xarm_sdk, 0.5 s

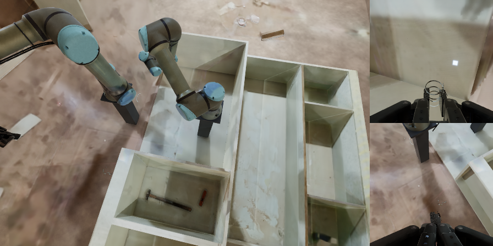R 465 -477 790, -23 13 -97, 50 87 0, 0. L -445 -106 202, -42 36 -83, 0 -92 -40, 17. Camera 574 270 1586, -37 -8 -93, -21 98 0
right.set_servo_cartesian([464.6, -477.0, 789.7, -179.8, -15.2, 150.2])
right.set_gripper_position(1)
left.set_servo_cartesian([-445.0, -105.9, 202.5, -154.5, 22.6, 10.4])
left.set_gripper_position(161)

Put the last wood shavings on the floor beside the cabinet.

right.set_servo_cartesian([464.6, -476.9, 789.5, -179.8, -15.2, 150.2])
left.set_servo_cartesian([-435.0, -128.5, 209.0, -153.7, 22.7, 13.7])
left.set_gripper_position(0)
